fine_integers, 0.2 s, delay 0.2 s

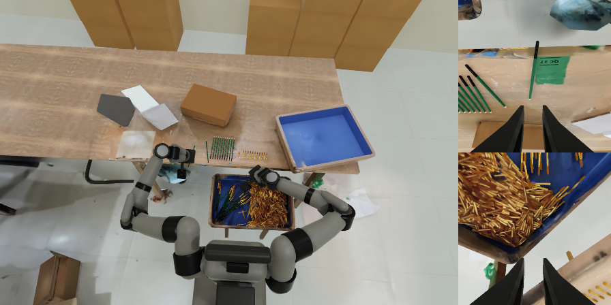R 418 -117 33, 18 -7 -98, 76 64 9, 17. L 500 253 94, 41 -1 -91, 5 100 1, 17. Camera -97 32 1214, 49 1 -87, 5 -100 2
41816,-11667,3295,12606,26706,241,1652,50017,25255,9408,722,27229,0,1680

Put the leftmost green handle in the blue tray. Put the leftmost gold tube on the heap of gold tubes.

46762,-7906,4052,7951,27775,186,1671,52153,25007,7210,1202,27418,-164,1806
